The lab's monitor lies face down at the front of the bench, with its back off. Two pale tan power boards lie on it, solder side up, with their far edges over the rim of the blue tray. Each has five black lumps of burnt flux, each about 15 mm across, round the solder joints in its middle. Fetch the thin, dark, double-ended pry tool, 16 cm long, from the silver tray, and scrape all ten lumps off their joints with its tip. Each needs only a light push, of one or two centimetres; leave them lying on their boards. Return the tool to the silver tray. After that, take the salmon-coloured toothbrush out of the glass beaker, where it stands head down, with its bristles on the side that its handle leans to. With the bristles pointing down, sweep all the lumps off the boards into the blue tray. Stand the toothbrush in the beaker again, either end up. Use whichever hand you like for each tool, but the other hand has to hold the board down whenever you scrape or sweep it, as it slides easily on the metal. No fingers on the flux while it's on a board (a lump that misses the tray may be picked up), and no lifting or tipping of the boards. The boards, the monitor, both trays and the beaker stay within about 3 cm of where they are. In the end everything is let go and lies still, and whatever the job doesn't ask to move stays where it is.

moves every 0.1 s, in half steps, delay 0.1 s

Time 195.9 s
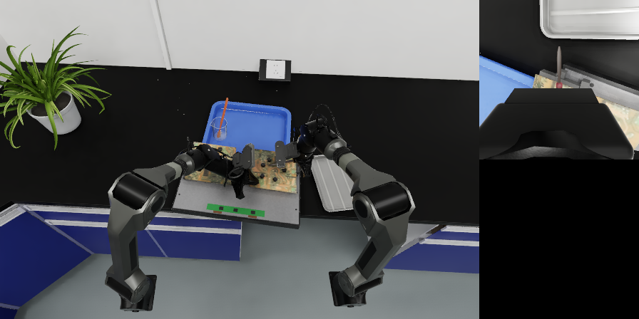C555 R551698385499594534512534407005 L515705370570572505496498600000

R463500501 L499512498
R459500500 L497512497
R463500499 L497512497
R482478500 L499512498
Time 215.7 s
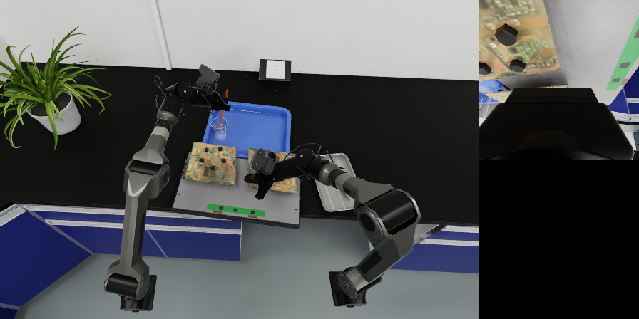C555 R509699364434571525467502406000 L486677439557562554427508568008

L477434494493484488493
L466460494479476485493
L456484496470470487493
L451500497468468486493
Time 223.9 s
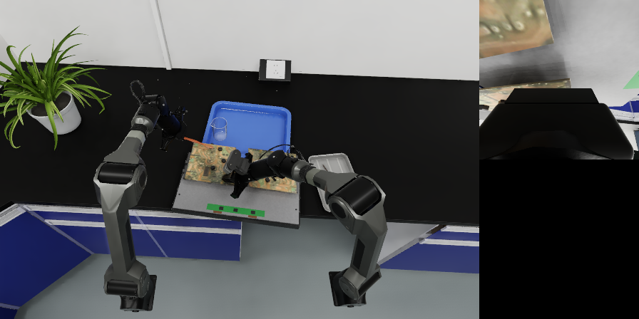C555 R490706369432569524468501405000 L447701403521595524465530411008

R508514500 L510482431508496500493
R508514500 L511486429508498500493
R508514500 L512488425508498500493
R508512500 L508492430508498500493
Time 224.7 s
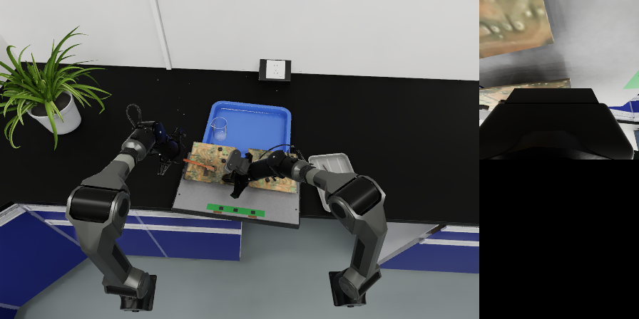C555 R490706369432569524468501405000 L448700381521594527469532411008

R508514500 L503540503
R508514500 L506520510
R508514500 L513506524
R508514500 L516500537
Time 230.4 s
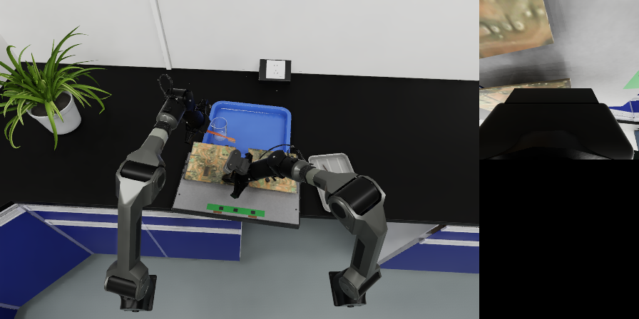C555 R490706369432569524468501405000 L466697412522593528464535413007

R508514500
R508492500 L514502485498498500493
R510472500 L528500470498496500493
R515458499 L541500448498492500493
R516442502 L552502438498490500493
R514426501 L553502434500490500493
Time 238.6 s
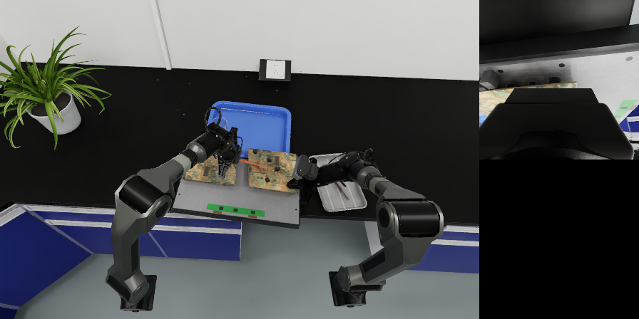C555 R544706363441577523467503406000 L493701381519593533471537412007

R506516493 L513484429512508495493
R506516493 L509484434510508494493
R506518493 L508512457507504496493
R506516493 L507540481507502496493
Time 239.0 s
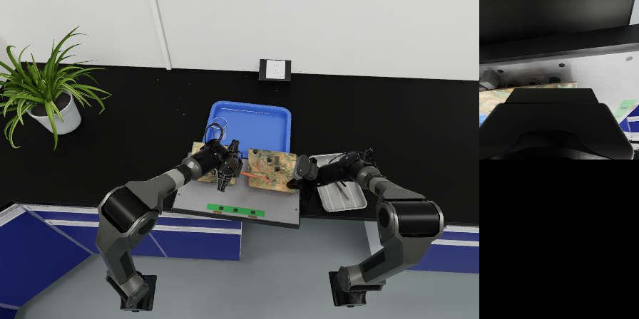C555 R544706363441577523467503406000 L494701369522591536468541414007

R506516493 L506534499505502497493
R506518493 L506516508
R506518493 L511498523
R506516493 L515492539
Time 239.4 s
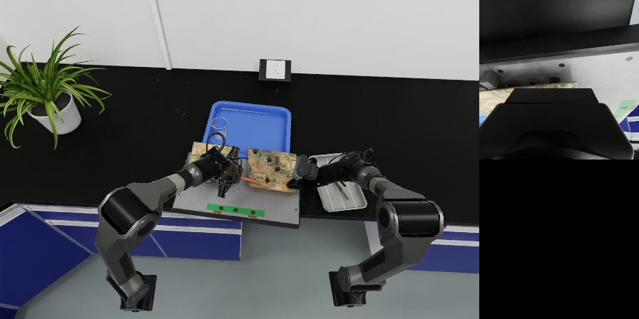C555 R544706363441577523467503406000 L495705369522590537469542415007

R506516493 L519488558
R506516493 L518486570
R506516493 L519482574
R506516493 L521480575
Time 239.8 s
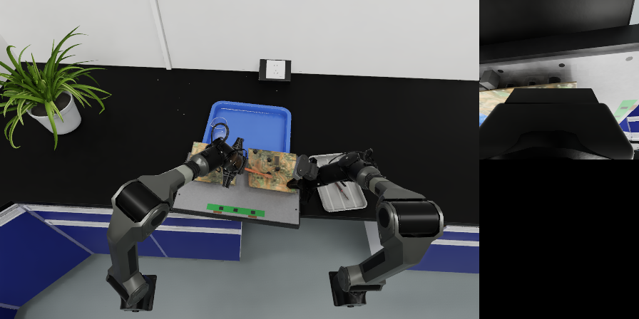C555 R544706363441577523467503406000 L498705379523590538468543416007

R506516493 L521478575
R506516493 L521474575501500496493
R506518493 L520472573
R506516493 L520468573
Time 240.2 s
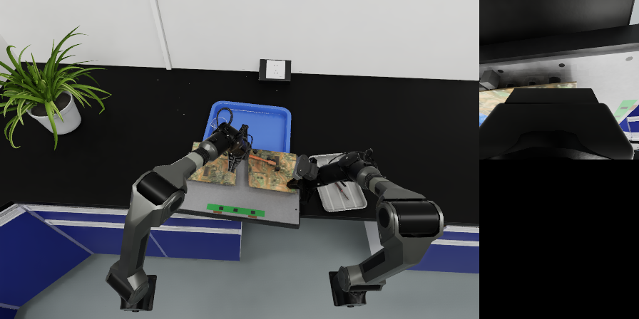C555 R544706363441577523467503406000 L502705394522590537468543415007

R506516493 L516466561
R506518493 L515464549
R506516493 L508444527
R506516493 L504424509503502497493
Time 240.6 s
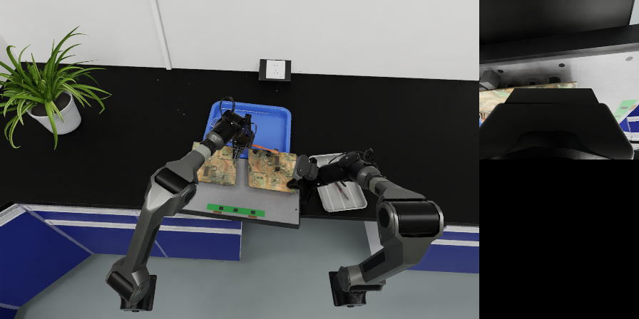C555 R544706363441577523467503406000 L505705403522591536469542415007

R506518493 L501432469
R506516493 L503446437505502495493
R506516493 L504462425505502495493
R506518493 L513464419508502494493
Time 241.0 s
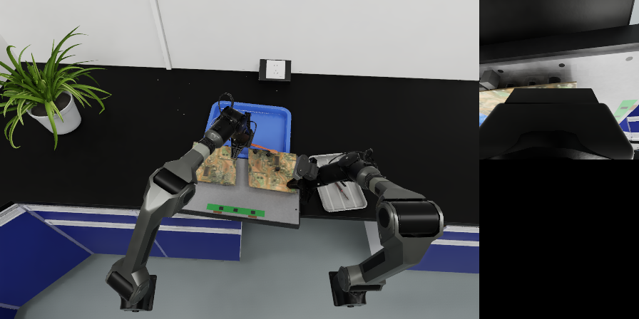C555 R544706363441577523467503406000 L503702399520592534468539414007

R506516493 L514462417508502492493
R506516493 L510464422508500492493
R506516493 L507466428508500494493
R506516493 L508470432508500494493
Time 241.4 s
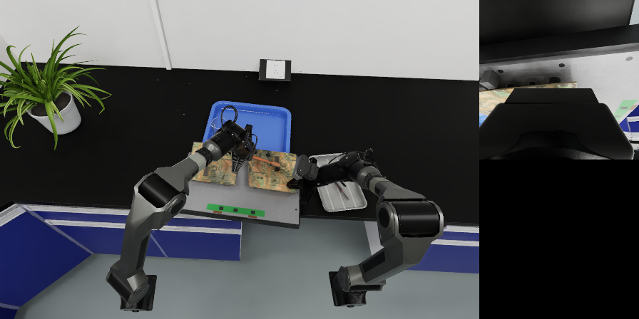C555 R544706363441577523467503406000 L504701385521592534468540414007

R506518493 L506500456508502494493
R506518493 L507528479507502496493
R506516493 L506520499507502496493
R506518493 L506502508505500495493
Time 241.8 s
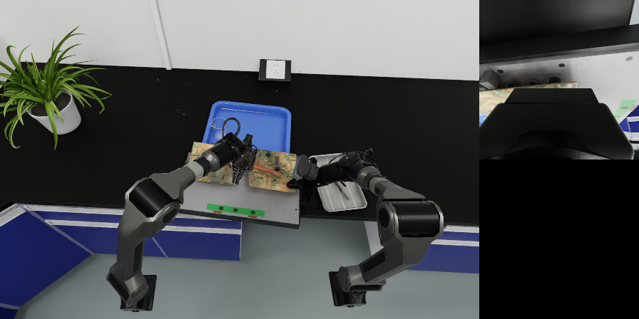C555 R544706363441577523467503406000 L505704379522591536468541414007

R506518493 L512486519505502497493
R506516493 L513480532
R506516493 L516476547
R506518493 L514474555
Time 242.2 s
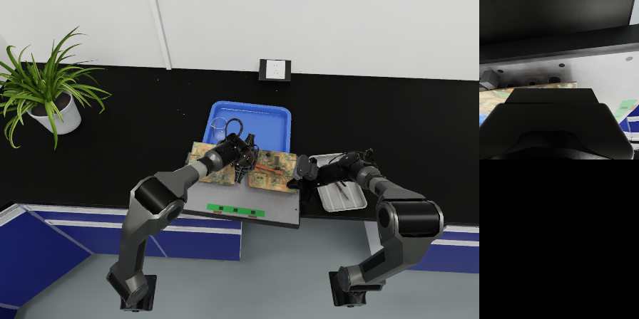C555 R544706363441577523467503406000 L507705382522590537468543415007

R506518493 L513472559
R506516493 L515470559
R506516493 L515468557
R506516493 L513468550
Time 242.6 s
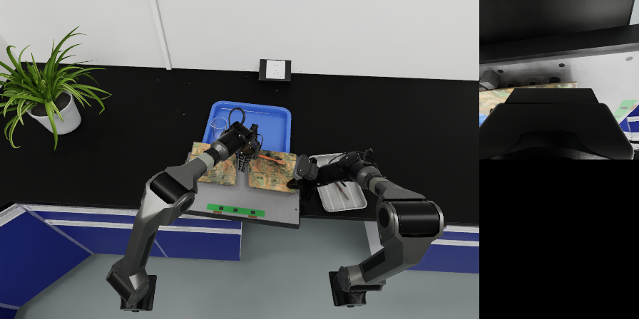C555 R544706363441577523467503406000 L510705393522590537468542415007

R506516493 L510466535
R506518493 L508466529
R506518493 L507464524
R506516493 L505462522503502495493
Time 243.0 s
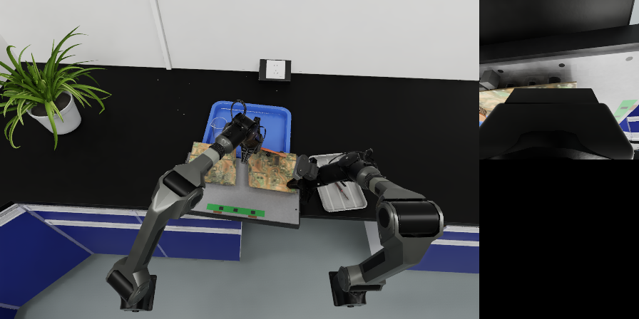C555 R544706363441577523467503406000 L512705400521591536468542415007

R506516493 L503462515503502495493
R506516493 L501456506505502495493
R506518493 L500450502505502495493
R506518493 L500446500508502494493
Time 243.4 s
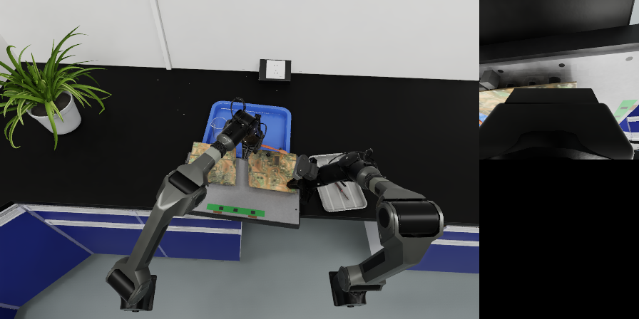C555 R544706363441577523467503406000 L513705403522591536468541415007

R506516493 L500442500508502494493
R506516493 L500442500508502492493
R506518493 L500442500510502492493
R506516493 L500442500508502492493
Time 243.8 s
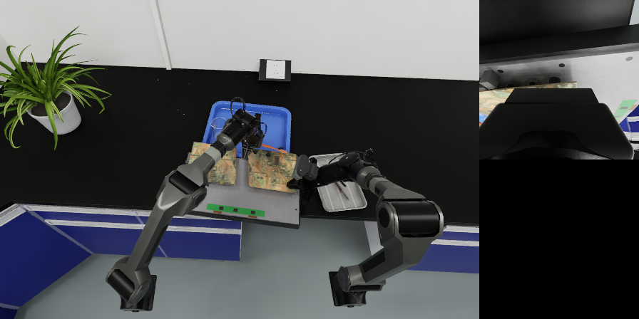C555 R544706363441577523467503406000 L512705403522591536468542415007

R506516493 L502444499508502492493
R506516493 L502446500508502492493
R506518493 L502446500508502492493
R506518493 L504446501508502492493
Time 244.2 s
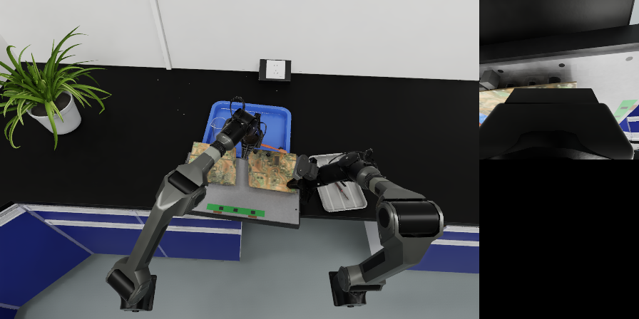C555 R544706363441577523467503406000 L512704403522591536468542415007

R506516493 L504454501508500494493
R506516493 L502472500505500495493
R506516493 L502488500
R506516493
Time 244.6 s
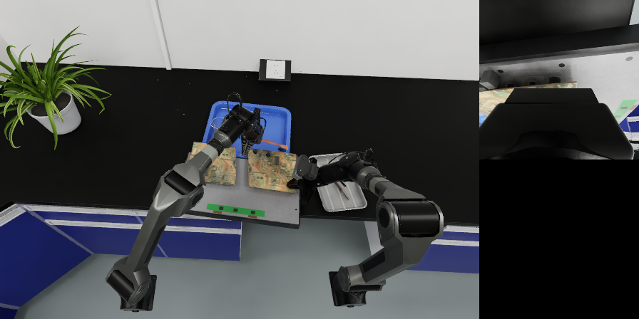C555 R544706363441577523467503406000 L513697403525588540469546417007

R506516493 L502504500
R506518493 L500506500
R506516493 L500504500
R506516493 L500504500
R506516493
R506518493
R506518493 L487500495498498501493
R506516493 L474496490
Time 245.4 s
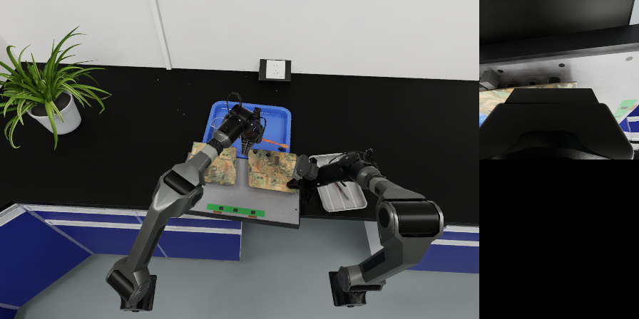C555 R544706363441577523467503406000 L512698403525589539469546417007

R506516493 L449494482493496503493
R506516493 L429490477493494503494
R506518493 L435490480493496503493
R506518493 L435496478493496504493
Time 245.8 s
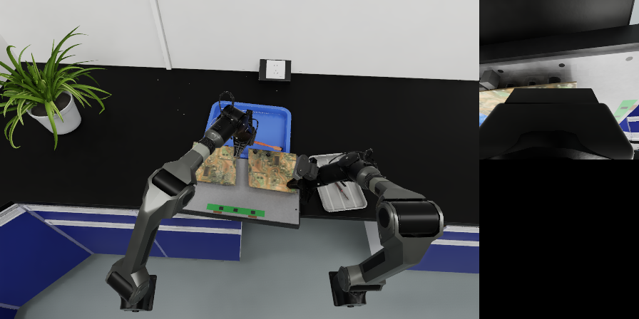C555 R544706363441577523467503406000 L504697400523590536471542414007

R506516493 L440504477493498504494
R506516493 L442508476491498504493
R506518493 L455508481493498503493
R506518493 L462508485493498503493
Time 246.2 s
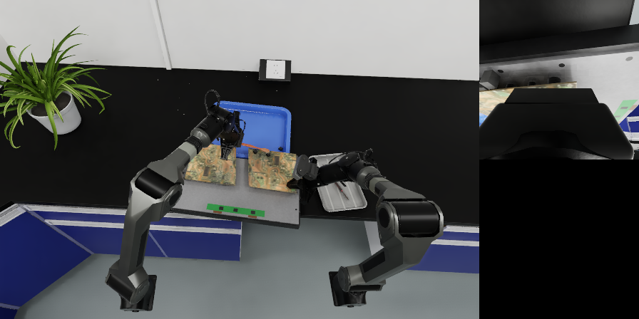C555 R544706363441577523467503406000 L494696396520592534472538412007

R506516493 L470510487493500503493
R506516493 L474512488493500503493
R506518493 L476512488493500503494
R506516493 L480512489
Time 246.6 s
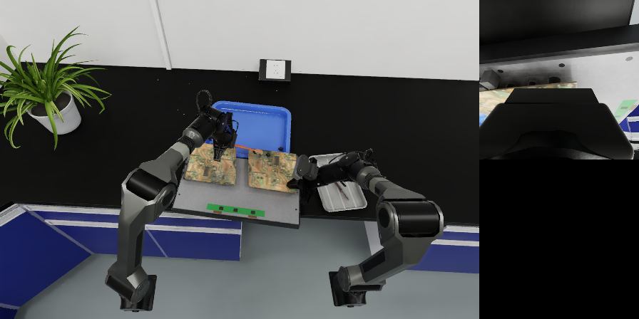C555 R544706363441577523467503406000 L489696394519593532473537411007

R506516493 L484512490
R506518493 L488516491
R506516493 L490520491
R506516493 L491522494
